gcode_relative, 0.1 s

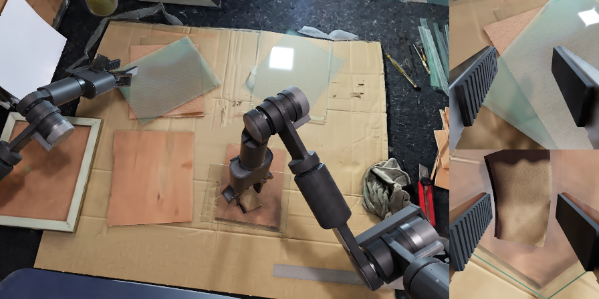R 396 -50 26, 0 1 -100, 65 -76 -1, 53. L 686 307 72, 76 -24 -60, -30 -95 0, 45. Camera 49 -49 975, 43 6 -90, 14 -99 0

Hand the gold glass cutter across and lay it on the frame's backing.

T1 G91 G1 X0.3 Y-1.6 Z3.5 A-0.2 B0.0 C0.1 S54.5
T2 G91 G1 X0.0 Y0.0 Z0.0 A0.0 B0.0 C0.0 S46.5
